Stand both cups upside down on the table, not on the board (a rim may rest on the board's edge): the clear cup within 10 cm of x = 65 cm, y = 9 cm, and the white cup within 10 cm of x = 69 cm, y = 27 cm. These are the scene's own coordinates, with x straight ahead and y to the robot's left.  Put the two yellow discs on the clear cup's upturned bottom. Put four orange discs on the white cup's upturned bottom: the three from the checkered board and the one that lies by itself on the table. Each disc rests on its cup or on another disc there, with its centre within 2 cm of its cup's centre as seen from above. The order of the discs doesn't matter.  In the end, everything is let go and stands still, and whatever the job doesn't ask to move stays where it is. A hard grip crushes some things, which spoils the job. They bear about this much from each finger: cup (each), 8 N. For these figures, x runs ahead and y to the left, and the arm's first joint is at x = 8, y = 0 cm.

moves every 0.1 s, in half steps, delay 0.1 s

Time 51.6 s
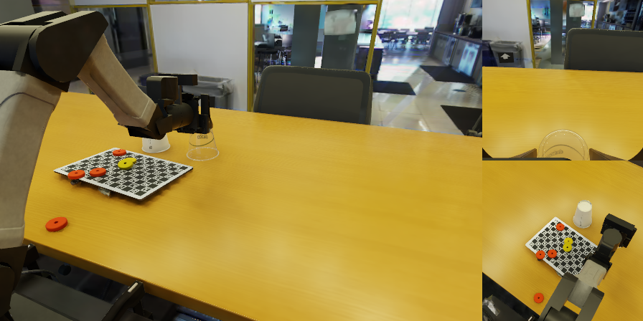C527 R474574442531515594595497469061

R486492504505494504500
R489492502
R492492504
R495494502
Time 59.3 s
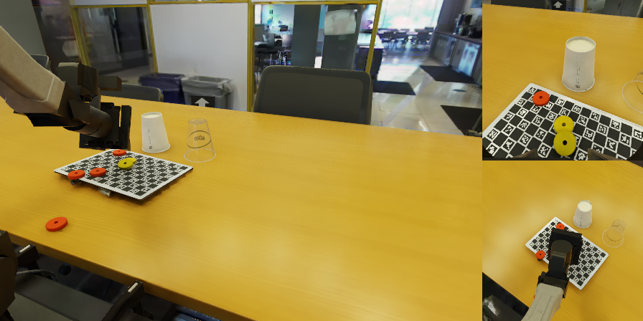C527 R425577409495547588600505503059

R501504509503500499500
R502506518
R503520533504500499500
R505534546
R504552544
R502558537
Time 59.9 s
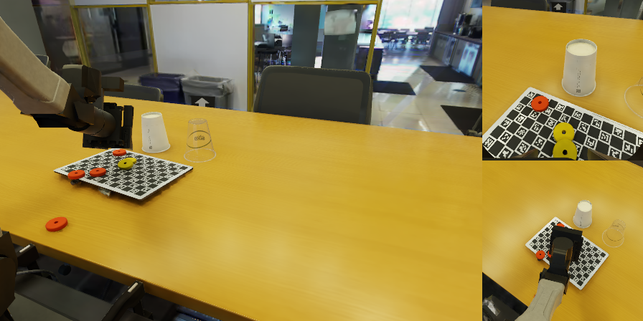C527 R425578413495546588600505503059

R502550524
R502542518
R502532513506498500500
R501530504
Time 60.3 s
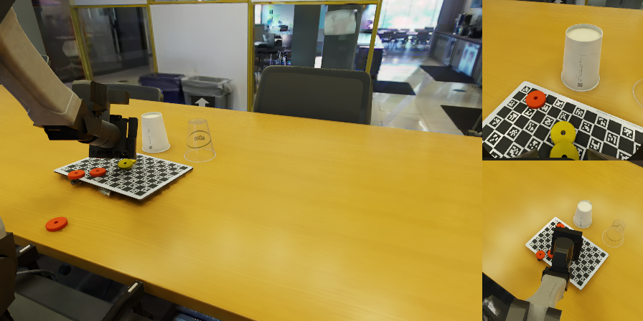C527 R425586416495547588600505503059

R503528499
R504528495
R505530493
R503532491
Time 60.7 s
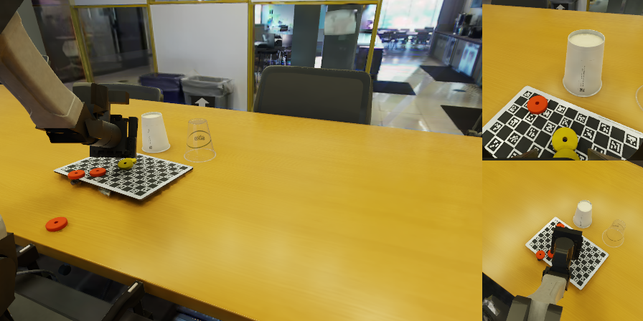C527 R424586418494544589600506504059

R504534489494502500500
R504534489494502500500
R505532487494502500495
R504524489496502499495
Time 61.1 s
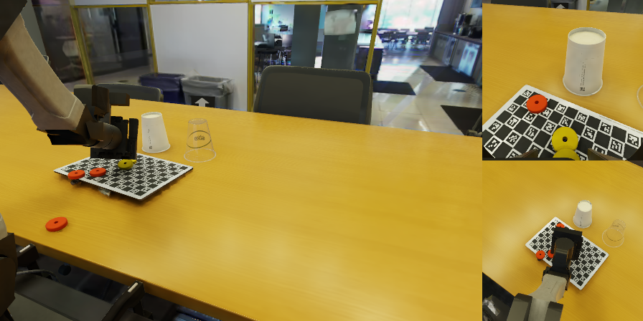C527 R424588418493545589600506504058

R505512493498502499495
R504502499500502500495
R504496501501502498495
R504498501500502500495
